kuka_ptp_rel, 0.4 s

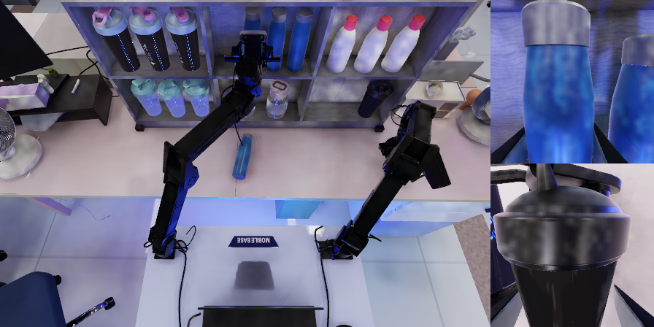R joints -33 131 115 -73 18 147, 351 -587 48, -21 -25 -95, -2 97 -25, 87. L joints -38 125 123 19 -37 12, 561 7 421, 98 -1 18, -1 -100 -1, 52. Camera -162 25 952, 47 1 -88, 0 -100 -1

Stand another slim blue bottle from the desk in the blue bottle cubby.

R: PTP_REL {A1 -0.41, A2 0.12, A3 -1.99, A4 2.22, A5 -0.02, A6 -0.39}
R: GRIP(87.4)
L: PTP_REL {A1 0.56, A2 1.90, A3 1.93, A4 -0.15, A5 0.49, A6 -0.19}
L: GRIP(13.1)
